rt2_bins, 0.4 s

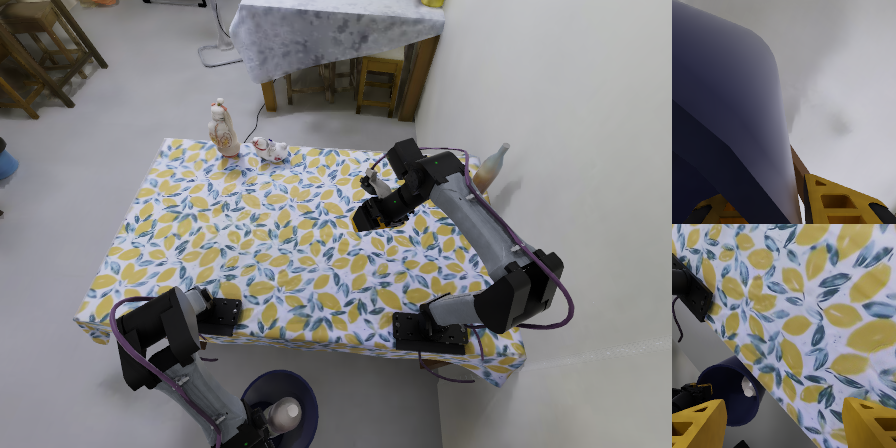R 177 -108 227, -11 58 -81, 48 -68 -55, 56. L -281 152 -28, -19 29 -94, -49 80 35, 11. Camera -191 -48 842, 51 2 -86, 7 -100 2

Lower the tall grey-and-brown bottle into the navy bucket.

0 156 97 140 111 118 95 101 129 125 119 121 122 122 255
